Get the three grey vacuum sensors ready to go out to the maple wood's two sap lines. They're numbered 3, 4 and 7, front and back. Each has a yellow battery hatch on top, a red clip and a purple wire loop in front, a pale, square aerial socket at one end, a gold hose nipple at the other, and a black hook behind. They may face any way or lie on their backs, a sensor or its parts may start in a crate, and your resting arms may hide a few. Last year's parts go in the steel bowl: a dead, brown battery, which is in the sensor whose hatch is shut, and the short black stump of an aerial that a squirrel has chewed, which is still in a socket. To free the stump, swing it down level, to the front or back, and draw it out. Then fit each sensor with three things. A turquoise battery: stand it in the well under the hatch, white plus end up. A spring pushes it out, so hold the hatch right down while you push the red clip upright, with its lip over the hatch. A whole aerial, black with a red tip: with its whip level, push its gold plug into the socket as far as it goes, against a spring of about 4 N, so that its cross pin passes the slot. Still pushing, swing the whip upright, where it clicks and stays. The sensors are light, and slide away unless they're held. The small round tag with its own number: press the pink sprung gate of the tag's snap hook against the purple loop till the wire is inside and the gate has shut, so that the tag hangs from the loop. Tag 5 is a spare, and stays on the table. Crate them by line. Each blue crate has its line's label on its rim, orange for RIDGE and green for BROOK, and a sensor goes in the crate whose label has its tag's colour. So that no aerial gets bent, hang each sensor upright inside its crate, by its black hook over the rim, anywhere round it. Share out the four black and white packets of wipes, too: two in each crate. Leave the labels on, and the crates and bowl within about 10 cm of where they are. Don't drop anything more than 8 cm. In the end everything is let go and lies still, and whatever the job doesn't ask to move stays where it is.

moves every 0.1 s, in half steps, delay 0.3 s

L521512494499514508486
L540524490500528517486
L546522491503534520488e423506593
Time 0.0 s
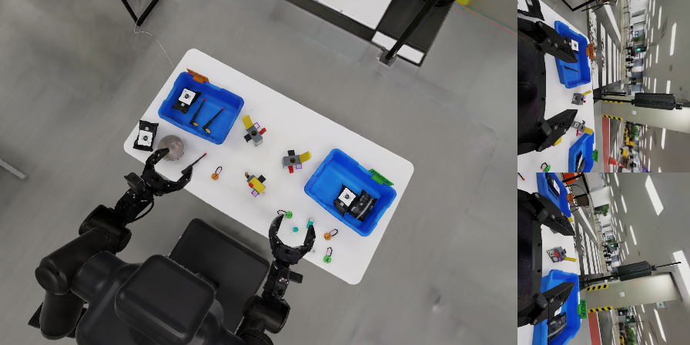C580 R530722257536502593591521465104e463704126 L432718308561527575578498437105e356697184

L544526489500532520495e424502605
L544526489500534520500
L547524490500534520500
L550524490500532520500
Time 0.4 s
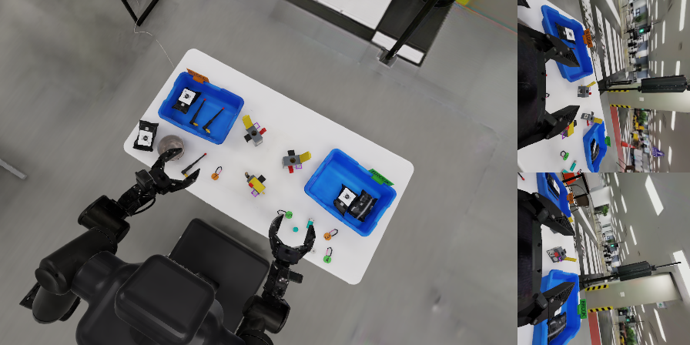C580 R530722257536502593591521465104e463704126 L439723306570535562564506424091e347698196

L552522489502532519500
L549524488502534519500
L547524490500534520500
L547524490500534520500
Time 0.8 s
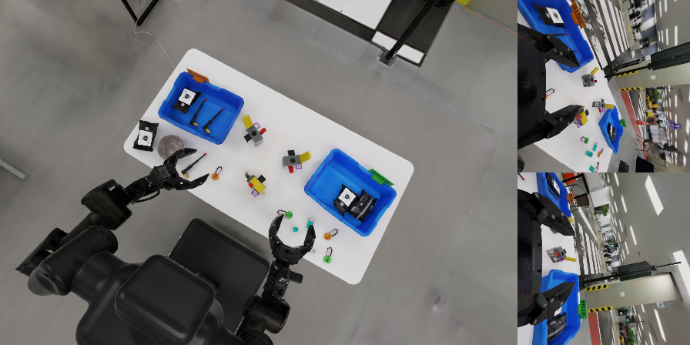C580 R530722257536502593591521465104e463704126 L449729303577547544543514411090e340700218

L549522488500534520500
L547526490500532520500
L548524491502534519500
L547526490500534520500
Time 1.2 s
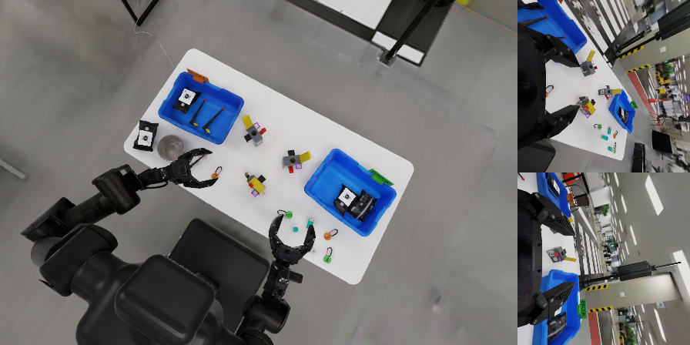C580 R530722257536502593591521465104e463704126 L459734300578558524517518403090e340701241

L544526492500532520500
L546526491502532519500
L544528492502534519500
L544530492500534520500
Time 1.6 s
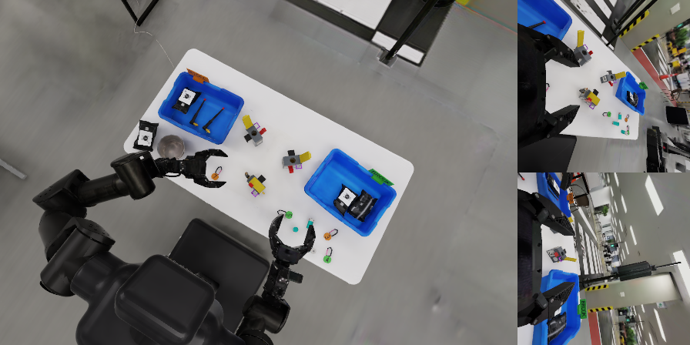C580 R530722257536502593591521465104e463704126 L468740297572569505490518402090e348698263

L547528492500532520500
L547528490502534519500
L544530489502534519500
L525518496501518512500
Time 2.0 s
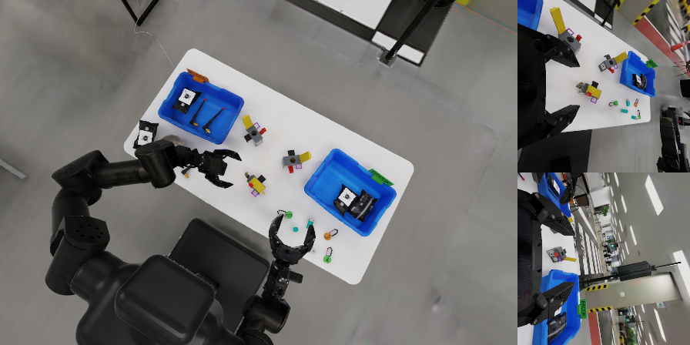C580 R530722257536502593591521465104e463704126 L477746294560579489464514408090e361696278

L523516498501516512500
L522522493501520514500
L527520492501520512500
L514512499500512507500
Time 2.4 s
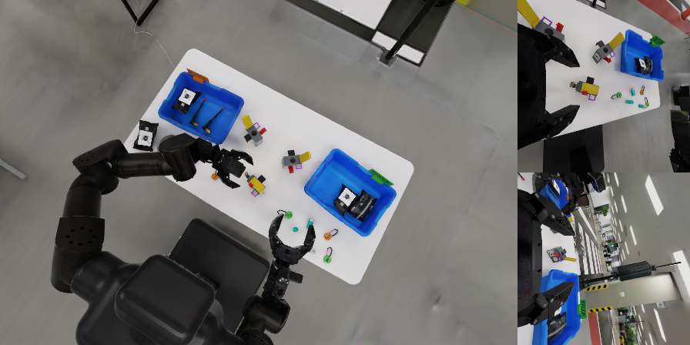C580 R530722257536502593591521465104e463704126 L484752292546586478444508417090e376694286

L510510500499510506500
L510512497499510506500
L512514496500510507500
L510512497500510507500
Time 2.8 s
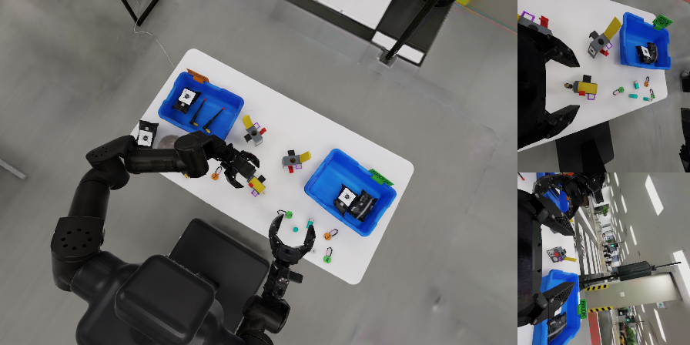C580 R530722257536502593591521465104e463704126 L488755291539588473436505423090e383693289

L510510497501510504500
L509510498501508504500
L508510497499508506500
L506506498
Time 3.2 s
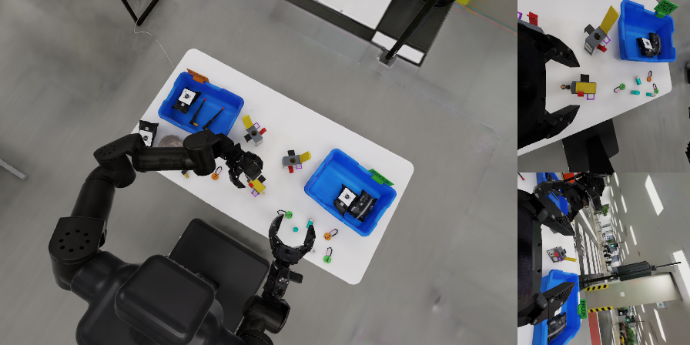C580 R530722257536502593591521465104e463704126 L490757290533590471430502428090e389692290

hold
hold
hold
hold
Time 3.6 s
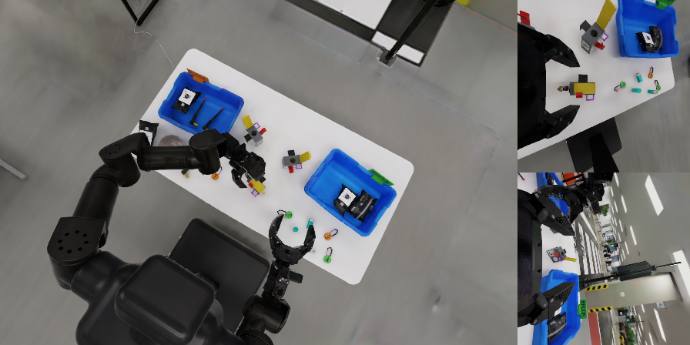C580 R530722257536502593591521465104e463704126 L491759290529590469428500431090e392692290

L503522498
L506540495
L504538492
L502532493
L504528495
L501528494
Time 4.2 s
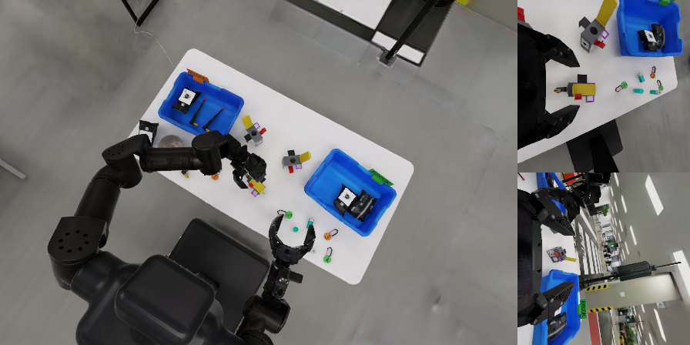C580 R530722257536502593591521465104e463704126 L492763290529591469427500431090e393693289

L502522496
L502518496
L502516496
L502516496
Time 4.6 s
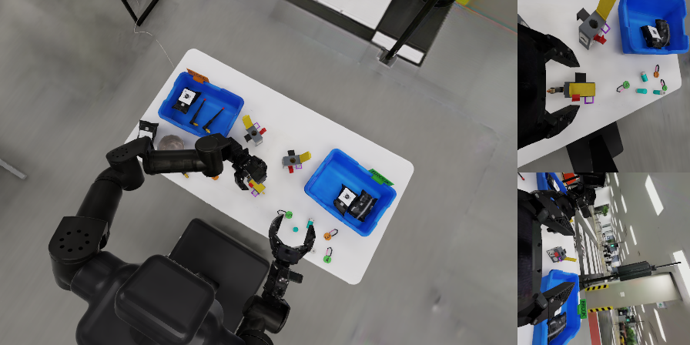C580 R530722257536502593591521465104e463704126 L493768289529591469427500431090e395695288

L500516497
L500514497
L500508497501500502460
L500504497501500502460
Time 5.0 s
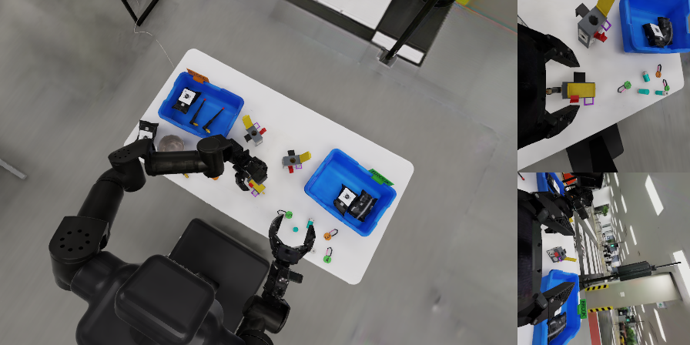C580 R530722257536502593591521465104e463704126 L493771289529591469427500431090e395696287

L502502499500500500460
L500500500500500500460
L500500500500500500460
L500500500500500500460
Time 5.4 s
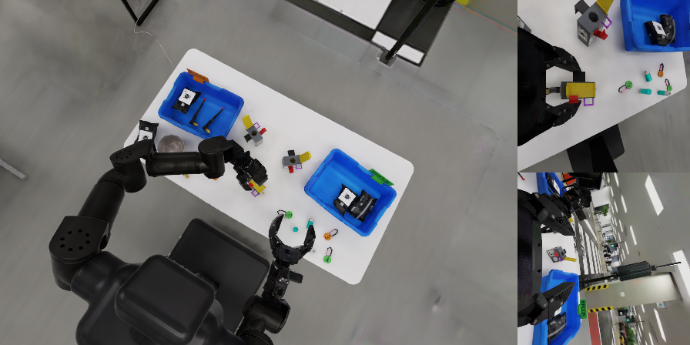C580 R530722257536502593591521465104e463704126 L493772288528591470427500431071e396696287

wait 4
L499468498
L496436498500502500490
L483434490500518497490
L464450482502530496490
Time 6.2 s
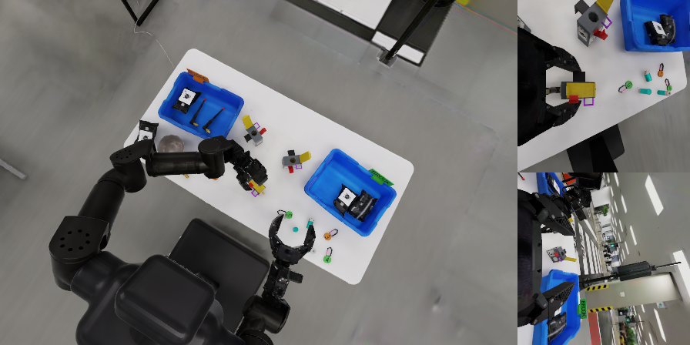C580 R530722257536502593591521465104e463704126 L493772288528591469427499431071e395696287

L445476474502532499490
L443486470502534499490
L465494484500520500490
L472500486499516498490
